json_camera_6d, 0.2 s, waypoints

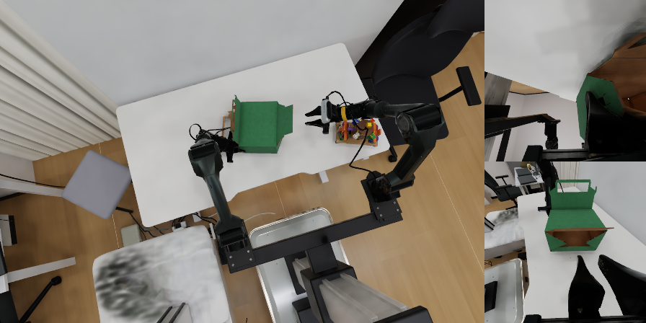R 276 -176 1111, -81 8 57, 5 -98 20, 30. L 0 -52 1242, 71 19 68, 6 -97 22, 3. Camera 1255, 0 -21 -98
{"right": {"position": [0.276, -0.176, 1.111], "rotation": [-0.578, -0.192, -0.794, 0.048, -0.978, 0.201], "gripper": 0.030}, "left": {"position": [0.000, -0.052, 1.242], "rotation": [-0.702, 0.115, 0.703, 0.057, -0.975, 0.216], "gripper": 0.003}}

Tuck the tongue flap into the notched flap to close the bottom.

{"right": {"position": [0.267, -0.175, 1.106], "rotation": [-0.595, -0.199, -0.779, 0.046, -0.976, 0.214], "gripper": 0.030}, "left": {"position": [0.002, -0.052, 1.243], "rotation": [-0.776, 0.098, 0.623, 0.048, -0.976, 0.213], "gripper": 0.000}}
